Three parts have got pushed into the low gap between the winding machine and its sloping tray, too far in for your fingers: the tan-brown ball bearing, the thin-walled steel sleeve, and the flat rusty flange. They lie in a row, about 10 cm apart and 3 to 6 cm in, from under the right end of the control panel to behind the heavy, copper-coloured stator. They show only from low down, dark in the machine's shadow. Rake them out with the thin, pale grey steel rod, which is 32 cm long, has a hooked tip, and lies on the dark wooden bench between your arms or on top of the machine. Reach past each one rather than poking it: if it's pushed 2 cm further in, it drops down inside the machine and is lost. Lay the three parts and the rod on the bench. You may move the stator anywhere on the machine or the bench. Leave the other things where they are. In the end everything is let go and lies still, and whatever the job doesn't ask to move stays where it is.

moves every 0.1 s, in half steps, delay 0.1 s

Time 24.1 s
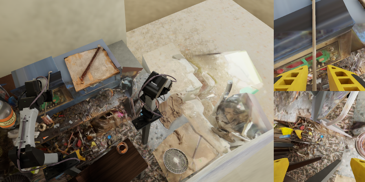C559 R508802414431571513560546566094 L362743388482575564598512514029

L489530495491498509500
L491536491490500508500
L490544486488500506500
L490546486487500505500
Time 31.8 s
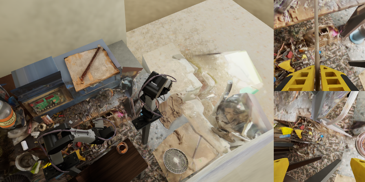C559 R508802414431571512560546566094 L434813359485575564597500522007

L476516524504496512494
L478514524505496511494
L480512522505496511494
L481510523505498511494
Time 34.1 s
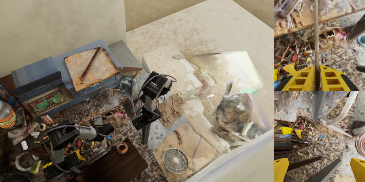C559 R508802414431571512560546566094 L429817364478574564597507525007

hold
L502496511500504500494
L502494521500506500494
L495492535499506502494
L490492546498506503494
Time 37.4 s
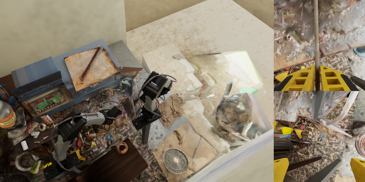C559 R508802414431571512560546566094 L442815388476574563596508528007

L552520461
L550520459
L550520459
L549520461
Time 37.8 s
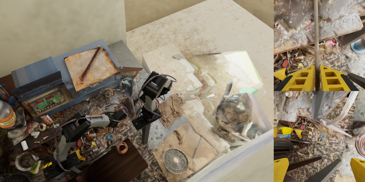C559 R508802414431571512560546566094 L449816384476574563596507528007

L547518464497502498494
L542516468
L537514472497504500494
L525512478
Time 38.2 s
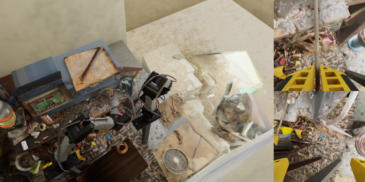C559 R508802414431571512560546566094 L455817380477574563596507527007

L511494484500502500494
L501474488501502498494
L500474490
L501474491
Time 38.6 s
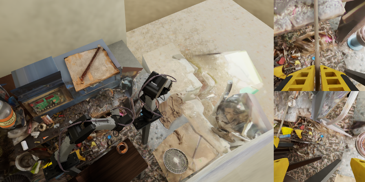C559 R508802414431571512560546566094 L456818379477574563596507526007

L501476491
L501476491
L501476491
L501476491
L501478491
L501488491
L500498493
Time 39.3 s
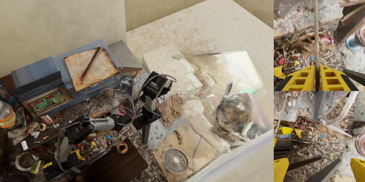C559 R508802414431571512560546566094 L457814379479574564596506526007

L499504494
L498504499
hold
hold
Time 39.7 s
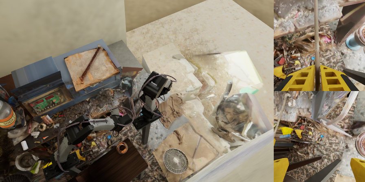C559 R508802414431571512560546566094 L456814378479574564597506525007

L486502492503496495494
L474500484506492492494
L452498471506488492494
L444492466506488492494
L445490467505488493494
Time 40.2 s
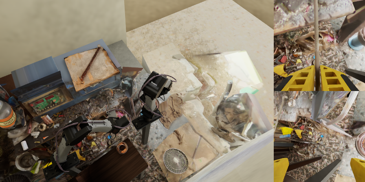C559 R508802414431571512560546566094 L448815373477574563596505529007

L444494466506490495494
L440498463506490495494
L440500463502490497494
L439498465502488497494
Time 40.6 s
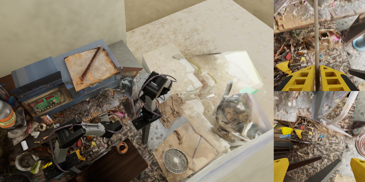C559 R508802414431571512560546566094 L437815366475574563594504533007

L438498464503488495494
L439500465505490496494
L440502463505494496494
L437502461
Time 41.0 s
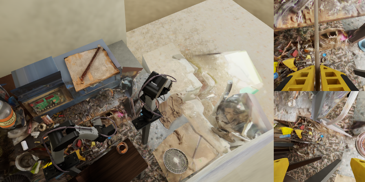C559 R508802414431571512560546566094 L427814359473573562593502537007

L449502469502498501494
L451502493
L449502513
L449500531
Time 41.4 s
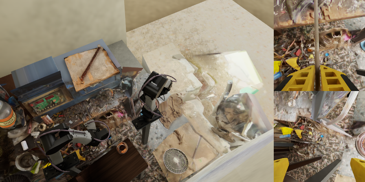C559 R508802414431571512560546566094 L419814356475573564593499538007

L452502544495500507494
L464504548494502508494
L468506546491504509494
L472506544493504507494
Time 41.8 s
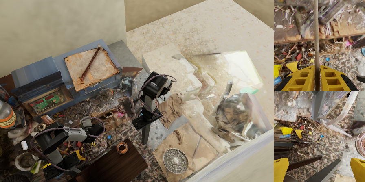C559 R508802414431571512560546566094 L412813363472572564591500541007

L474506545492504504494
L481504545492506504494
L482504546492506504494
L489502551494506501494
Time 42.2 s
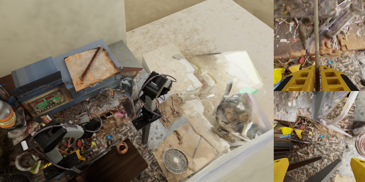C559 R508802414431571512560546566094 L406813369470572562591502541007

L491500555497506500494
L489502554494504501494
L486506551493504503494
L487508550493502500494
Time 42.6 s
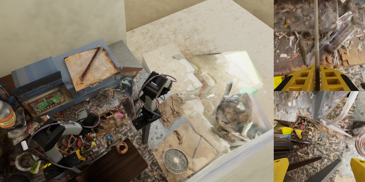C559 R508802414431571512560546566094 L404811376470572563591502542007

L488512545493500500494
L507512539493500500494
L522516532492502497494
L532516527493502495494
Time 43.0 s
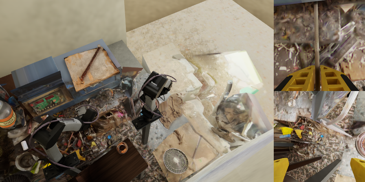C559 R508802414431571512560546566094 L402810381468572561590503543007

L536516525495500497494
L542518513496500495494
L549520503
L552520492498502496494
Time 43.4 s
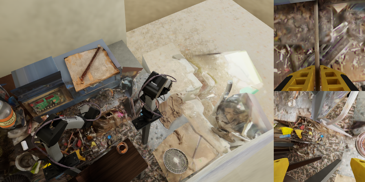C559 R508802414431571512560546566094 L407811382469574560591504542007

L551520489
L552520488
L552522488498500496494
L552522488498502496494
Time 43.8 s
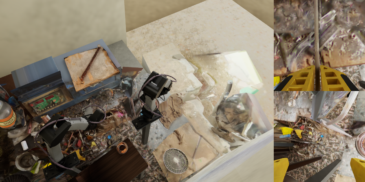C559 R508802414431571512560546566094 L414812378470574560591504540007

L551522487
L552522485498502499494
L552522485
L551522482498500499494
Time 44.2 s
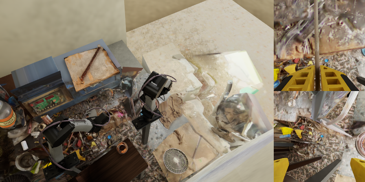C559 R508802414431571512560546566094 L421814374472575560592504538007

L550522484498500499494
L551524482
L551524482498502499494
L550524481
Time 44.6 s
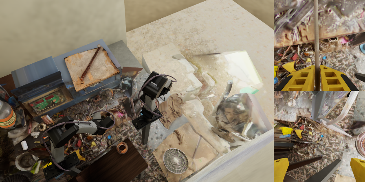C559 R508802414431571512560546566094 L428815370472575561593505536007

L548524480
L548524480498500499494
L548526480498502499494
L535522488
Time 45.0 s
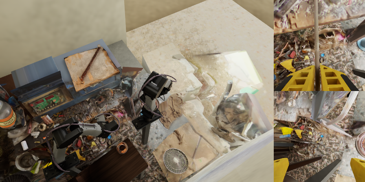C559 R508802414431571512560546566094 L435816366474575561594505534007

L533520491499502502494
L530520492
L532520493499502504494
L522502496503502502494
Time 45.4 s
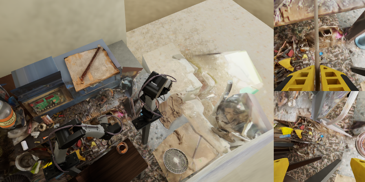C559 R508802414431571512560546566094 L439816364475575561594505533007

L510484500506502502494
L507484505507500500494
L505486506
L505490506
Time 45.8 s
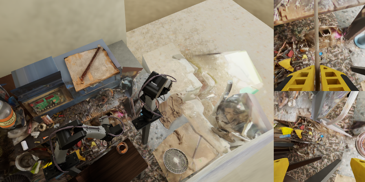C559 R508802414431571512560546566094 L440815363475574563595505532007

L504494505
L505496503
L505496503
L505498503
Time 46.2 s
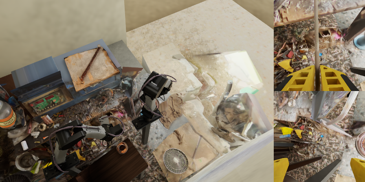C559 R508802414431571512560546566094 L440815363475573563595505532007

L505498503
L505498503
L505498503
L505498503
L503498502
hold
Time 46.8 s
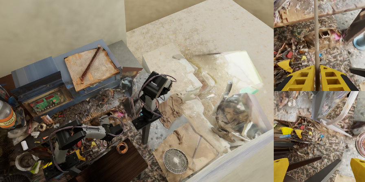C559 R508802414431571512560546566094 L441815364475573564595504532007

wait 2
L474500489500494497494
L447502475502486494494
L436502470502484494494
L426506466501482496494
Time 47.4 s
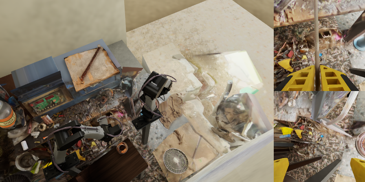C559 R508802414431571512560546566094 L436814361474573563593502536007

L420508464502482497494
L419508463501482498494
L414508462501482498494
L413508461501484498494
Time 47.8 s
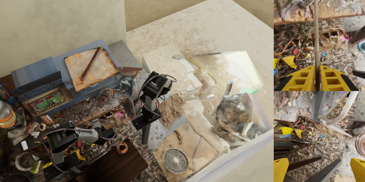C559 R508802414431571512560546566094 L425814355470573562590500543007

L417508462501486498494
L414510467500490500494
L410510469499494502494
L426510477497496505494
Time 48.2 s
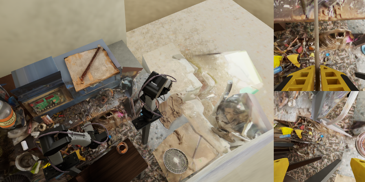C559 R508802414431571512560546566094 L414813350470573562588496547007

L433510502495496507494
L438508523495496507494
L431508532495498511494
L435510530491502513494
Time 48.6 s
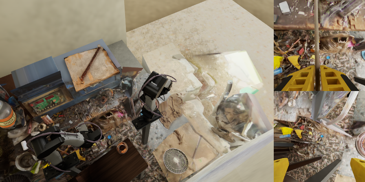C559 R508802414431571512560546566094 L407812354469572562585492552007

L441512529488506514494
L444514527487506515494
L451514522486508512494
L451510524489508512494
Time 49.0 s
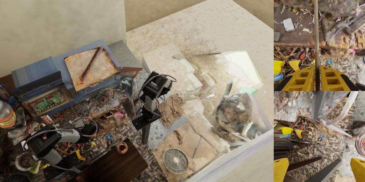C559 R508802414431571512560546566094 L400812362467571562584493553007

L455510522488508511494
L458510522488508511494
L461510524490506508494
L464508526491506506494
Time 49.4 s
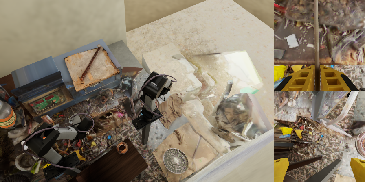C559 R508802414431571512560546566094 L394811367465571561584497553007

L466510525489502505494
L471510524491498503494
L494512523490500500494
L509516519490502500494
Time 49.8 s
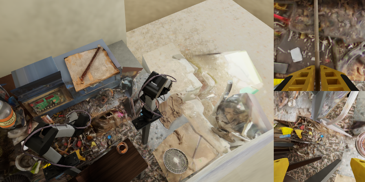C559 R508802414431571512560546566094 L390810371463572559583498555007

L520518517490502500494
L524518514491502499494
L529520508492502497494
L534520504495502497494
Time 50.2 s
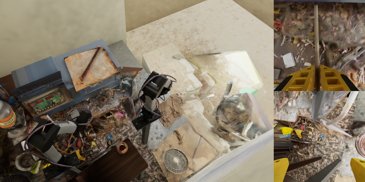C559 R508802414431571512560546566094 L393810375462573558583500555007

L540524491494504498494
L541526480493506500494
L542526471493506500494
L543528469493508500494
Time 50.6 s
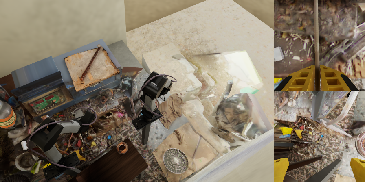C559 R508802414431571512560546566094 L400811373465573558586500552007

L542528471494506501494
L541528470494506501494
L539528469494506501494
L537528468494506501494
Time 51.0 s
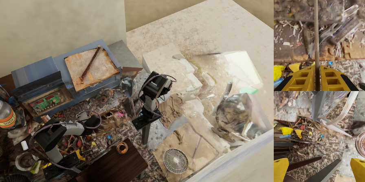C559 R508802414431571512560546566094 L407812369468573560588501547007

L536528469494506501494
L536526469494506501494
L535526468493504503494
L534526465495504504494
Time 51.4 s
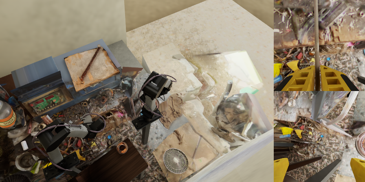C559 R508802414431571512560546566094 L415814364471574560590501543007

L534526465496504502494
L531526466496506502494
L516524477
L513522478495504507494
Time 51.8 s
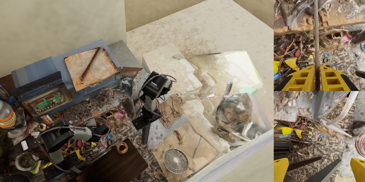C559 R508802414431571512560546566094 L421815360474575561592501539007

L510522478495504511494
L513522478496506509494
L504502483501504506494
L494484488505502503494
